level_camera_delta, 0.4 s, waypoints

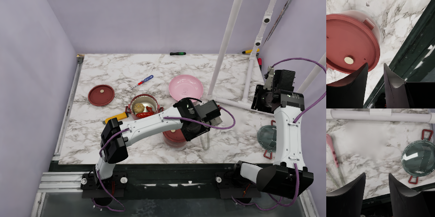R 415 749 433, 13 83 54, 97 -1 -23, 39. L 117 808 328, 25 95 18, 40 7 -91, 25. Camera 972, 1 87 49, 100 -1 0

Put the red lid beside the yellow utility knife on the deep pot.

R500500500500500500499 L500493500500501498501
